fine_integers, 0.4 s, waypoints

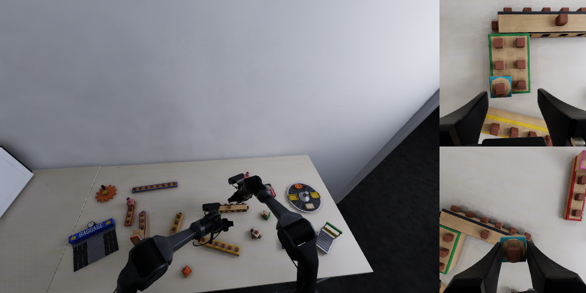R 424 -134 101, 21 11 -97, 42 -91 -1, 31. L 298 -6 67, 27 -5 -96, 4 -100 6, 67. Camera -40 7 971, 69 -4 -72, -3 -100 2
42436,-13375,10078,-29867,-6490,-3591,3050,29766,-567,6670,30536,814,4222,6678

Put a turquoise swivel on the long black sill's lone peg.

41214,-9289,9145,-30810,-2128,-3614,1844,25590,1237,8281,30279,3879,297,4664
